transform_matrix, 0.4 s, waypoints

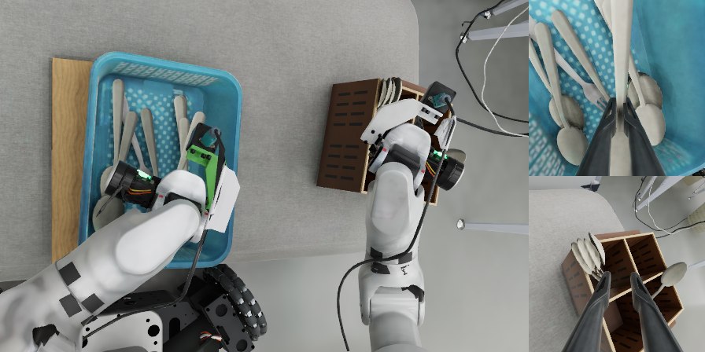R 358 -327 205, 48 -70 -53, -50 -71 49, 19. L 276 -11 92, 23 -29 -93, -40 -90 18, 7. Camera 312 193 716, -5 -47 -88, -1 -88 48
right matrix: 0.717 -0.502 0.483 0.358 -0.029 -0.715 -0.699 -0.327 0.696 0.487 -0.527 0.205; gripper: 0.019
left matrix: 0.884 -0.404 0.234 0.276 -0.332 -0.897 -0.293 -0.011 0.328 0.182 -0.927 0.092; gripper: 0.007

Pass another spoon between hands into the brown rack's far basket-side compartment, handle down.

right matrix: 0.671 -0.445 0.593 0.364 0.071 -0.757 -0.649 -0.320 0.738 0.477 -0.477 0.194; gripper: 0.030
left matrix: 0.960 -0.189 0.207 0.284 -0.008 -0.758 -0.652 -0.045 0.280 0.624 -0.729 0.141; gripper: 0.000
